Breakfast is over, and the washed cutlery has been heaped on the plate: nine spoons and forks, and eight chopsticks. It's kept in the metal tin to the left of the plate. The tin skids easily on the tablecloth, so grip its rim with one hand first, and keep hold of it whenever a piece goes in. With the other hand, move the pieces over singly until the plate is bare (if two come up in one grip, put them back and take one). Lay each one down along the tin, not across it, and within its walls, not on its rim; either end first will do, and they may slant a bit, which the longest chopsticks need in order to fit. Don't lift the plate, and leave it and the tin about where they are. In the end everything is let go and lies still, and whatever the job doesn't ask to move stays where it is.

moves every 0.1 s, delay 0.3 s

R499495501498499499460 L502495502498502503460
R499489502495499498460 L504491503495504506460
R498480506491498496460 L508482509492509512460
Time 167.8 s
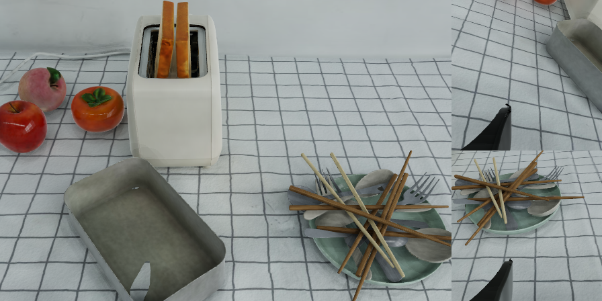C543 R571596291491537592600506507100 L437594291515543589593464502100

R496473510489496495464 L512476514489513514460
R494469518486495494476 L515473525488517516470
R493469524484494494491 L519473533487521517486
R492473532483493493500 L520478544488524517500
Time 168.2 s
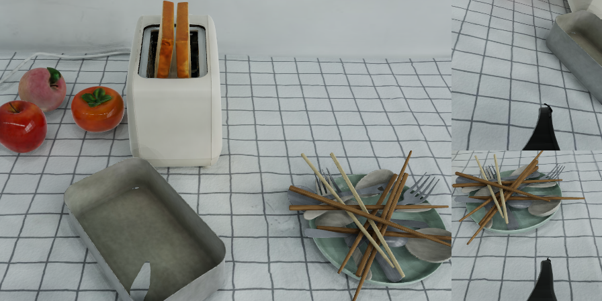C543 R571591292490544589600504509039 L439591293515552584597474498038

R492477537483492493500 L521481551488526514500
R491484543483492493500 L521490559490527511500
R490490547483492494500 L520497563492527510500
R490498552483492494500 L518508568494528508500
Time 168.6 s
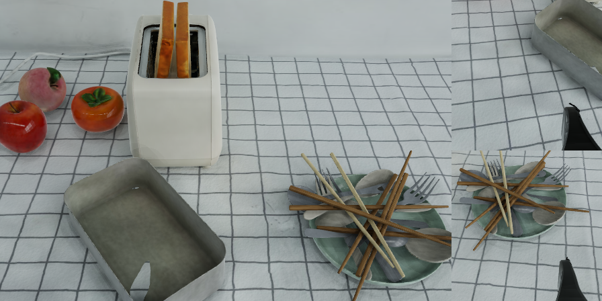C543 R569581301489560579599499515030 L444584306522568570597492477024

R489505555482492494500 L517515572496528506500
R488514557482491494500 L514526574498528503500
R488521557482491495500 L513533575501528501500
R489528551484491495500 L510537566502524500500
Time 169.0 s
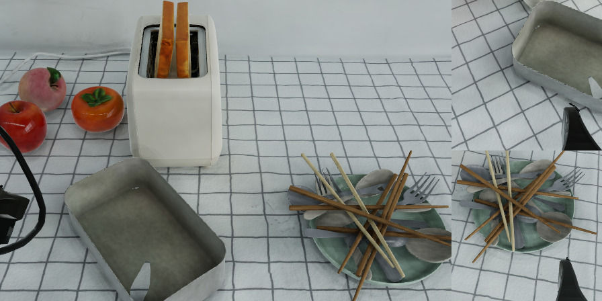C543 R566578318487575565597498522030 L450586327534577554586498449024

R490528545486491496500 L509538557504521499500
R492525532490493497500 L507531541504516498500
R494520523492494497500 L506524530503512497500
R495512512495496499500 L505511516502507497500
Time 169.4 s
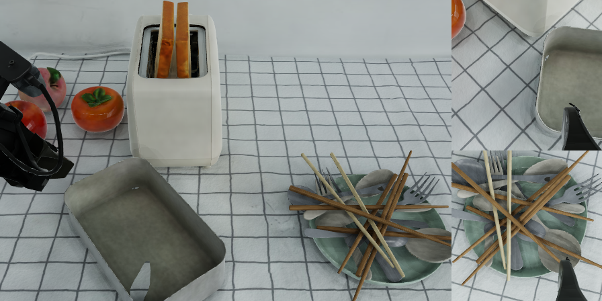C543 R563587337486587547595498531030 L452599350545578543569500428024

R497505505498498499500 L504502507501504498500
R498502501 L504497502
R498500500 L504497501
R498500501 L504498500
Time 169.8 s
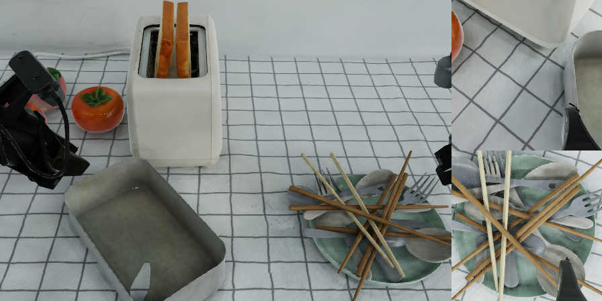C543 R562592342486590541594498535030 L452607356550577541562501422024

L504498500
L503498500
L503498500
L504498500
L504498500
L503498500
L503498500
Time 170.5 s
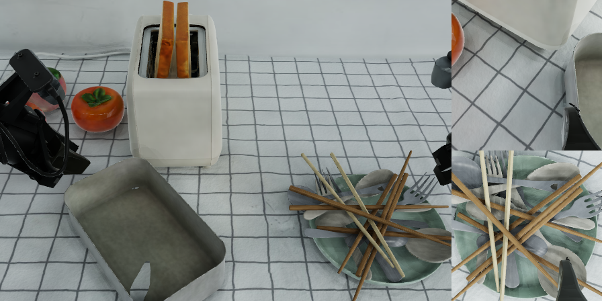C543 R561592342486590541593498535030 L452606357550577541562502421024

L504498500
L503498500
L503498500
L504498500
L504498500
L503498500
L503498500
L503498500
L503498500
L503498500
L503499500
L502499501
hold
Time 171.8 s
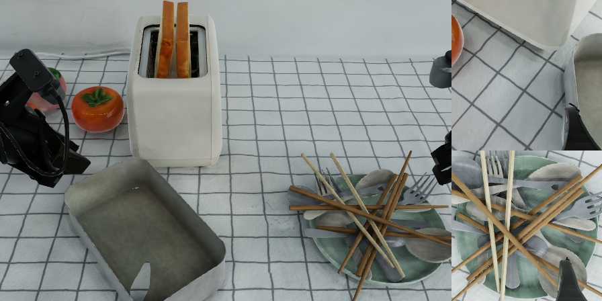C543 R561592342486590541593498536030 L453606357550576540561501421024

hold
hold
hold
R494507497500486495493 L504508501
